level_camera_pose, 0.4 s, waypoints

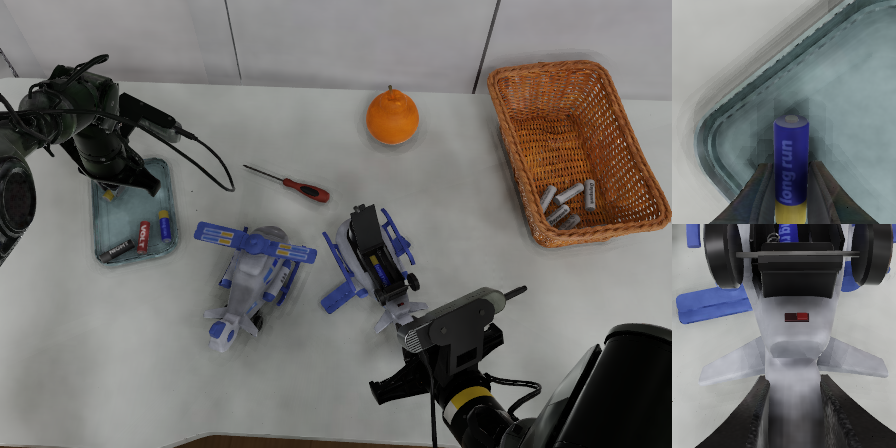R 91 700 237, -35 56 75, 90 0 43, 16. L -333 740 475, -20 98 7, 88 22 -42, 15. Camera 761, 0 88 48, 100 0 0
R523675309465556575590500543016 L417685369480598507588522458015

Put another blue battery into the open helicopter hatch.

R523675309464556575590500543000 L417685369479598508588522459007
